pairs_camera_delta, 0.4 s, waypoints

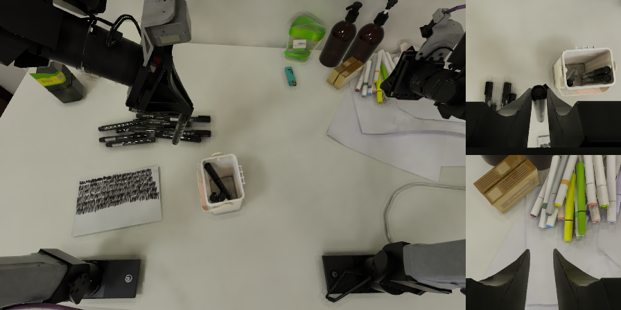R 405 -184 569, 3 -54 84, 100 3 -2, 25. L -80 -88 372, 81 19 55, 10 88 -46, 16. Camera 564, 1 -39 -92

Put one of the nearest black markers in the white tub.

R: position x=+41 y=-24 z=+22 rotation rx=+2.1 ry=-1.0 rz=+0.0 grip=-1 | L: position x=+43 y=+22 z=-50 rotation rx=-1.4 ry=+13.8 rz=-5.1 grip=-16
